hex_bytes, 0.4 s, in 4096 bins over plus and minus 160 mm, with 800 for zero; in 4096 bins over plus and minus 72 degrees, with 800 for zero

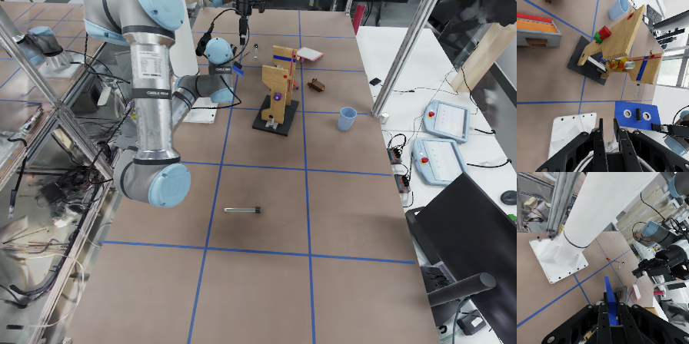R -127 650 1016, -1 64 77, 53 -65 54, 15. L -73 667 1216, -6 81 -59, 15 -57 -81, 23. Camera 1008, 0 82 58, 100 0 0

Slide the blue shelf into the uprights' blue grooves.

77F86E99C7D18AC603FEC7FF8027FC800800800BC6
